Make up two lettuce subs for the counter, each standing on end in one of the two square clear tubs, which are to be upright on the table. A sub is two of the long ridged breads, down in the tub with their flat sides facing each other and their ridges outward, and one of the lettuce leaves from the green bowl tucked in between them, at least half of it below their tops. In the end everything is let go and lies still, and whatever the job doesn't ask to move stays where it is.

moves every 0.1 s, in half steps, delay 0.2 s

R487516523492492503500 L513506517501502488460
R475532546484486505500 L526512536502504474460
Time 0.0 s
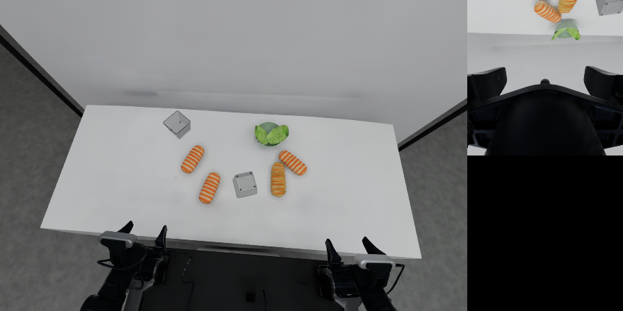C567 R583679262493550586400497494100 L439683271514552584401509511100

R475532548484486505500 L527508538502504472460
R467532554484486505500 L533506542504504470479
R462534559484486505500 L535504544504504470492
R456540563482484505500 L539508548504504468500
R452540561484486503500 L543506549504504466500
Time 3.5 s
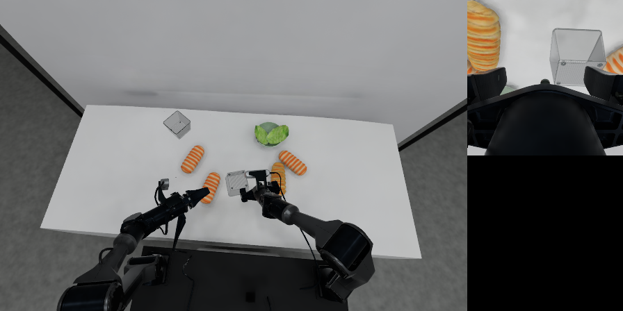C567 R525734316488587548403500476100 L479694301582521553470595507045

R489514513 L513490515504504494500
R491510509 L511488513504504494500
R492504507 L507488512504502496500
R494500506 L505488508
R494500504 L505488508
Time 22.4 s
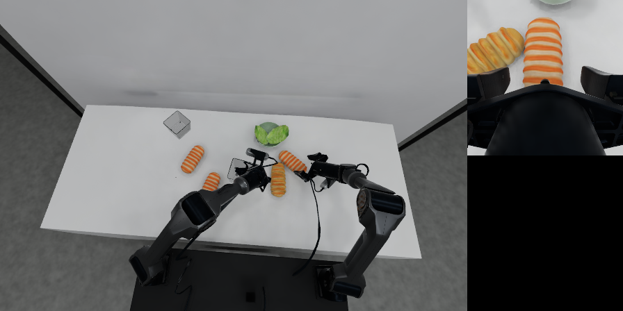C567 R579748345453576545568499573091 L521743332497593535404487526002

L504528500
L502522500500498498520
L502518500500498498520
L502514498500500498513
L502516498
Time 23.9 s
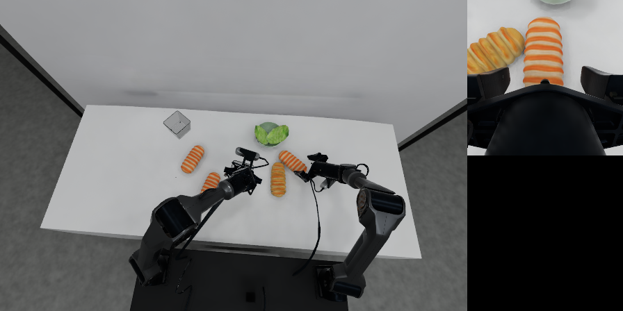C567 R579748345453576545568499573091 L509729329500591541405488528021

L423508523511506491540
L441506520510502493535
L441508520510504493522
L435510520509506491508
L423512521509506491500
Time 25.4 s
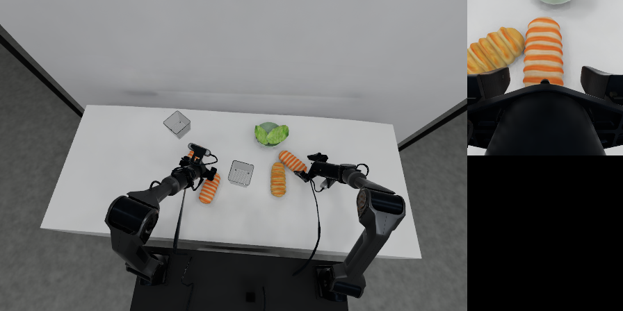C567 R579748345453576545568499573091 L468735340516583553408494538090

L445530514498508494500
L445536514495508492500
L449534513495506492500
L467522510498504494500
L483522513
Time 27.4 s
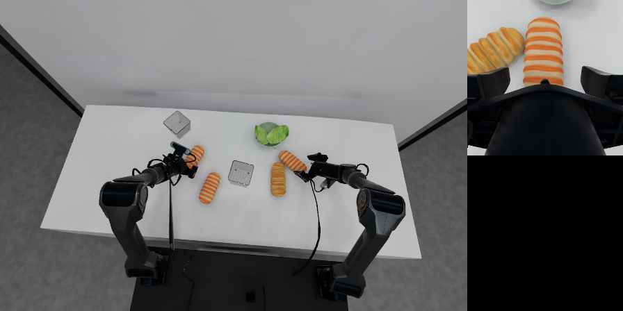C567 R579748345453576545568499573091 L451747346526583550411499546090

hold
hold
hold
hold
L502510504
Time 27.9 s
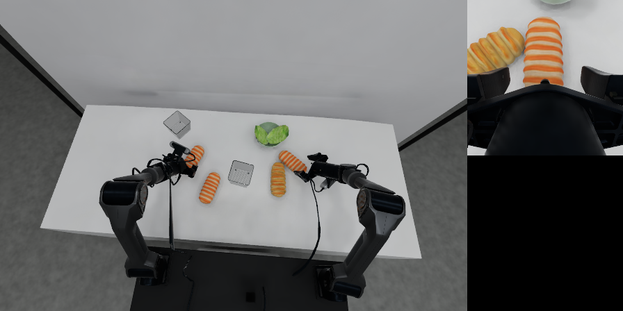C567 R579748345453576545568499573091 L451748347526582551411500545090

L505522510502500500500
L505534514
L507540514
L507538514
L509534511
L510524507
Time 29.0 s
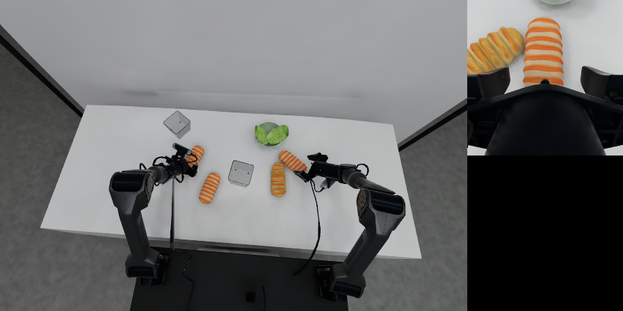C567 R579748345453576545568499573091 L451758350526582551411501545066

L504500500500500500490
L504500500500500500490
L504470498500502500490
L504442496
L502418502500488496490
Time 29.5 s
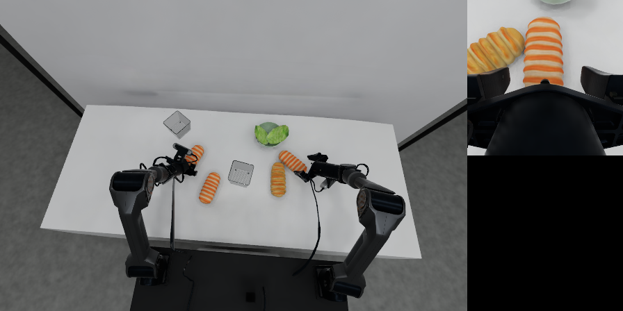C567 R579748345453576545568499573091 L451758350526582551411501545050

L498410504500476494490
L496428506497462488490
L494444506497454486490
L493460509497452484490
L491464511497450482490
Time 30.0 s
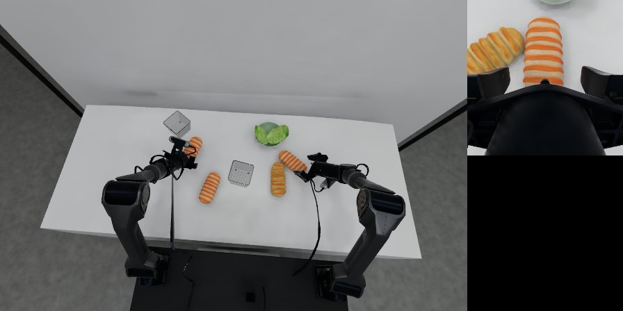C567 R579748345453576545568499573091 L452743353524579556406505534049

L489466513495450480490
L489466517495450480490
L489462523495450478490
L491462523497450478490
L489462523494452476490
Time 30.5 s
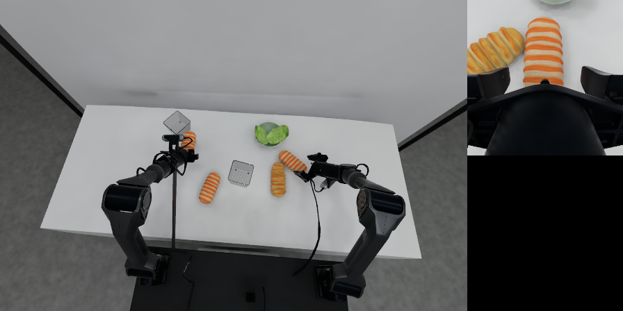C567 R579748345453576545568499573091 L451738356514579560401517501049

L489462523494454474490
L487462523492454472490
L488462525490456471490
L489462523488460469490
L487464521488462467490
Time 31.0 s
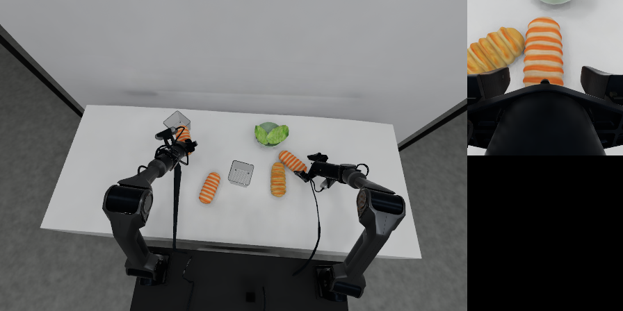C567 R579748345453576545568499573091 L449732361506580560411532468049

L483468521486466467490
L481470521486466465490
L481474521486468463490
L483478519485468461490
L483480517483470461490
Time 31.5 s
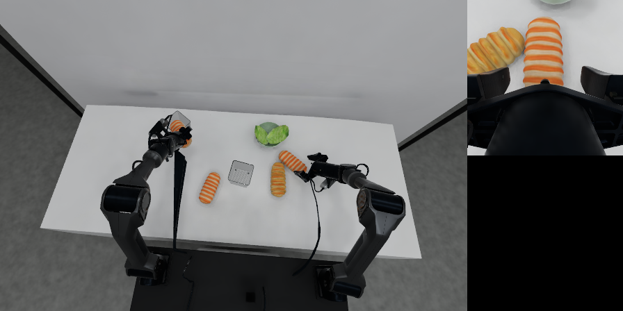C567 R579748345453576545568499573091 L447725367511582556435548442049

L483480517483472461490
L483480519485472459490
L483480519485472457490
L483478519485472457490
L485478519485472457490
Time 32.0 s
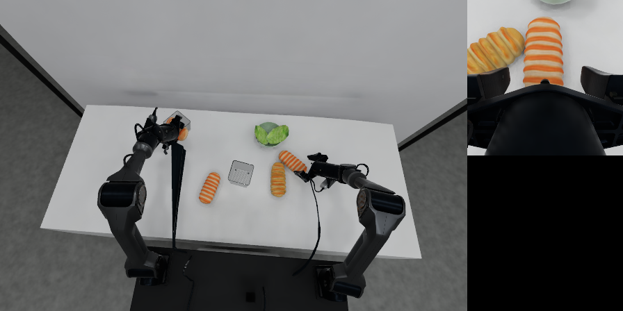C567 R579748345453576545568499573091 L444721372522583552463556426049

L485478519485472457490
L485478517485474455490
L485478517485474455490
L485478517487476453490
L485478519487476453490
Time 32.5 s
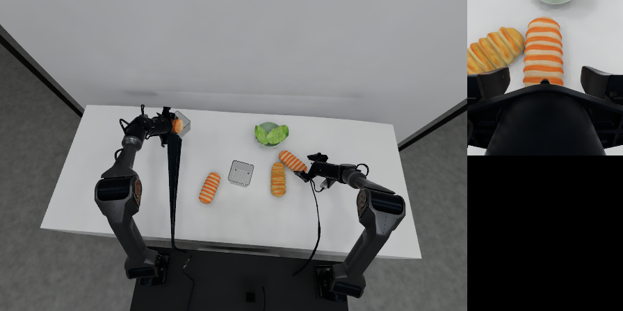C567 R579748345453576545568499573091 L441717377536579551495556417049

L485478519487476453490
L487478519487476453490
L487476519487476453490
L487478519487478453490
L487478519487478453490
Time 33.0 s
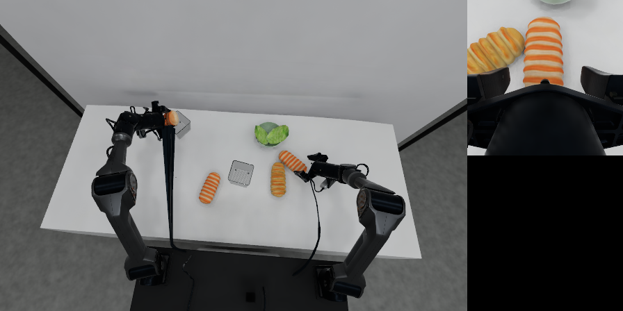C567 R579748345453576545568499573091 L438714382547570553524548416049

L485480519487478453490
L485480519487478453490
L485482519487478453490
L487482519487478451490
L487488519487480451490
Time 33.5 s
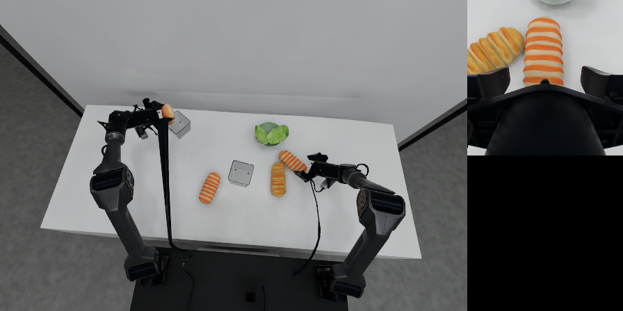C567 R579748345453576545568499573091 L434711387557559557551530419049

L485492519489480451490
L489502513492486462490
L494510504494492474490
L498510500497496484490
L500508498497498488490
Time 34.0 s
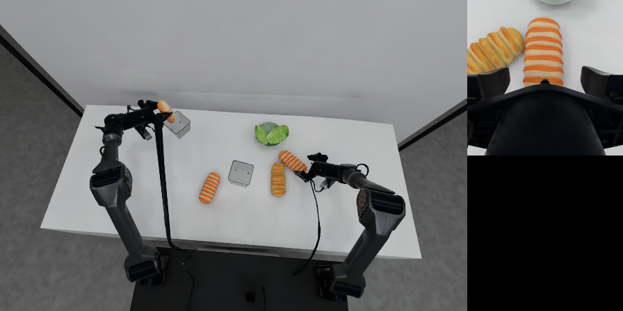C567 R579748345453576545568499573091 L431712392562547563568507427049

L500510498497498490490
L500514498497498490490
L498516496497498490490
L498514496497500492490
L500508496
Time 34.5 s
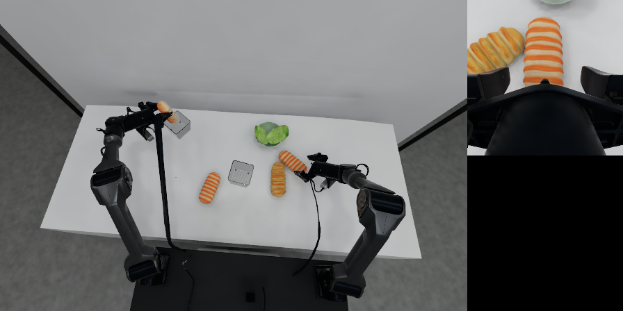C567 R579748345453576545568499573091 L431715393563543564571502429049

L500504494
L500498494
L500494494
L500494494
L500496494
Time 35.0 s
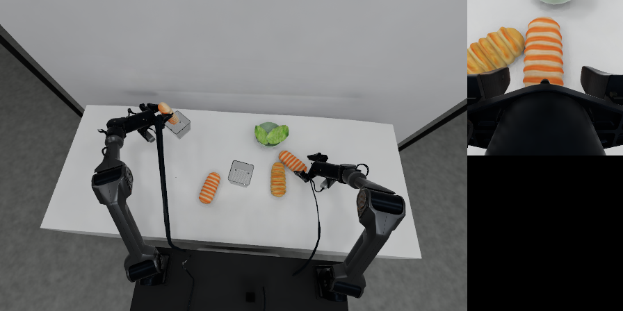C567 R579748345453576545568499573091 L431717393564543564571500430049

L500496494
L502496496
L502496496
L502498498
hold
hold
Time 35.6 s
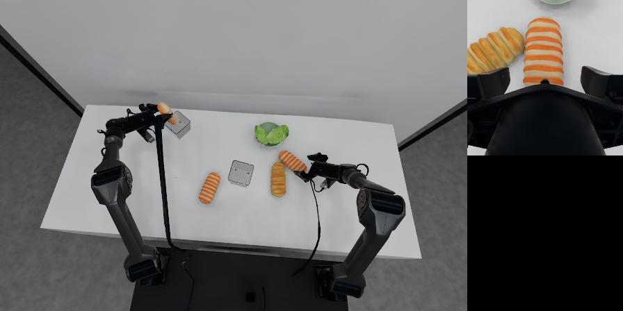C567 R579748345453576545568499573091 L431717392564542564571499429049

hold
R494512504 L498518498498500498490
R490524507 L494536498494502496490
R487538511 L494560498494502496490
R487542517 L496580498
R491538519 L496580500
R493534518 L498574502
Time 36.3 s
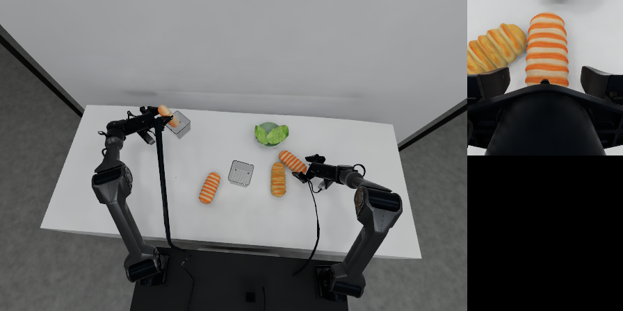C567 R577752344453577543568501573091 L430722392566543562570496429049

R495524518 L496564504
R497518516 L496558504
R499510514504500500460 L494544504
R501504512504500500460 L492530507
R501500510502500500463 L492518507502498504524
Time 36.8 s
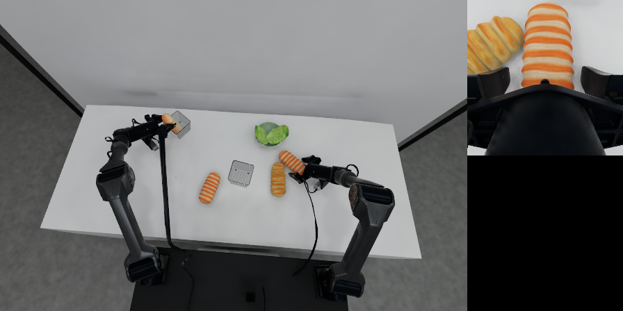C567 R575759346453577544568501573084 L431735391567542561569494428049

R503500508502500500482 L492512507502498504524
R503498508502500500490 L493508509502498504515
R500498506502500498491 L493508509
R498488504502500500491 L478486493
R500480502500500500491 L464464476
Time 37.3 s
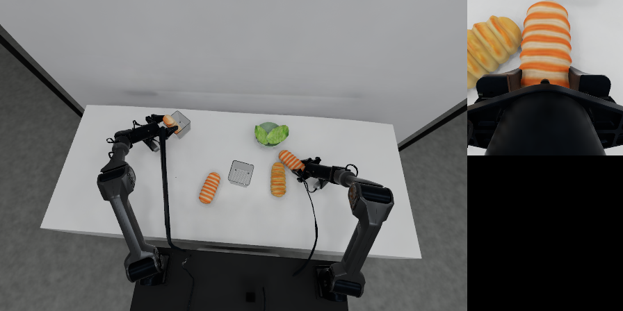C567 R575759347453576544568500573049 L431737391567542561569495427072

R500478502 L464462474
R500468502 L472446466505502508500
R500462502 L483438457507508512500
R500458502 L489432451507512514500
R498448498 L509428447515518519500
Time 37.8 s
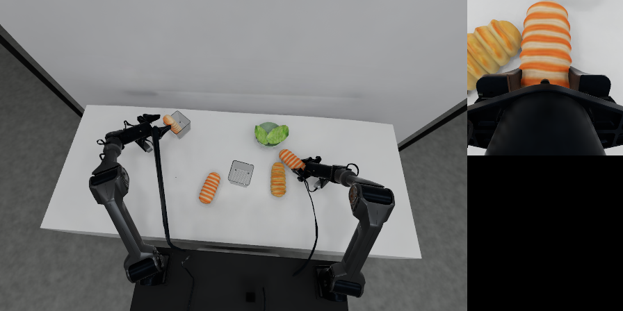C567 R575757347453576544568500573049 L424730387565542563571497430072

R494438496 L524428444520522527500
R479434491497498508490 L543440447524526533500
R465436488493498514490 L555452452526528534500
R447446487489496519490 L570468459526530534500
R439450492487496521490 L578480463524532535500
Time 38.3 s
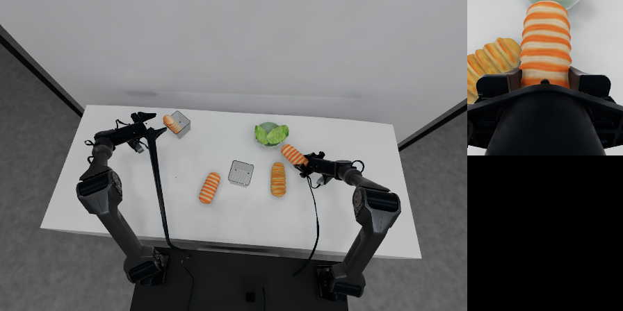C567 R575747348453576545569500572049 L426715377566544561561516423072

R434454498487496523490 L580488469524532535500
R432458502487496523490 L580494471524530535500
R430464505487496523490 L582498473526530534500
R430470505485496521490 L582502473526530534500
R430480505483496521490 L585504474526530534500
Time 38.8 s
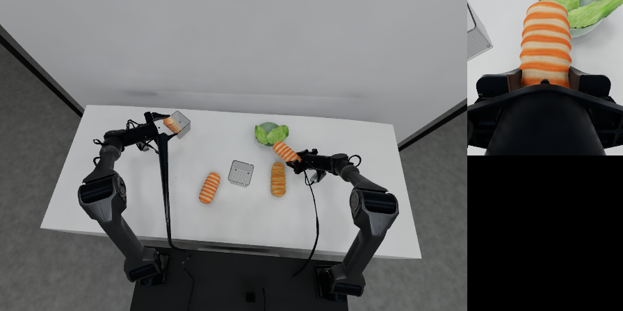C567 R562738349441571538567516573049 L443710370569548554535544417072

R428486503481496521490 L587506476526530534500
R428488503481496521490 L587508476526532534500
R428488503481496521490 L587510476528532534500
R428490505481496521490 L587514476528532534500
R430490505481496521490 L587516478528530534500
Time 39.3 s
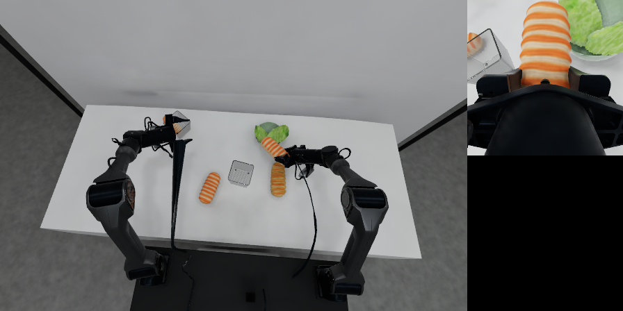C567 R550735351432567531563530572049 L458710366569553549509561421072

R452492501485498515490 L559510486520520523500
R452490501485498515490 L559510488520520523500
R444488504485498517490 L565512488522522525500
R456490503487498515490 L552510491517518521500
R450490501487498515490 L563512486520520523500
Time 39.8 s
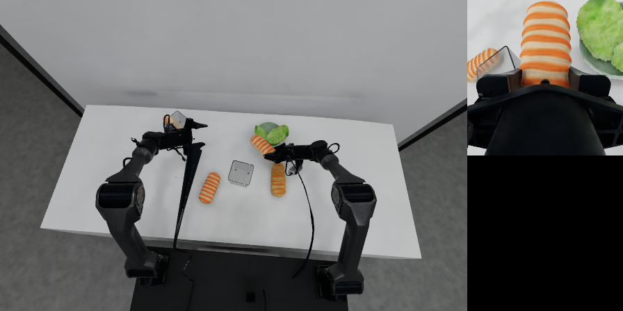C567 R538735353425562524558543569049 L473713363568558545484572432072

R444490504485498517490 L569516487522522525500
R456490503487500515490 L555514490519518521500
R454488501487500515490 L562518492517520521500
R458488501487498515490 L560524496517518521500
R460488503489498515490 L560526498517518521500
